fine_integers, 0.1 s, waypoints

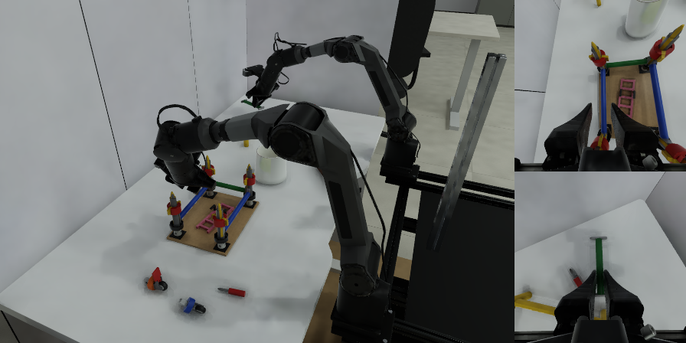R 533 -419 53, 45 -20 -87, -41 -91 -1, 11. L 422 214 108, 21 -48 -85, -98 -5 -21, 31. Camera -31 842 643, 34 -77 -55, -91 -41 0
53296,-41926,5309,28759,-6258,7647,1085,42161,21386,10844,20019,-20208,7484,3112

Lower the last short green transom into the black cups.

53178,-41749,6117,28823,-6086,7605,0,42175,21375,10788,20079,-20179,7432,3248
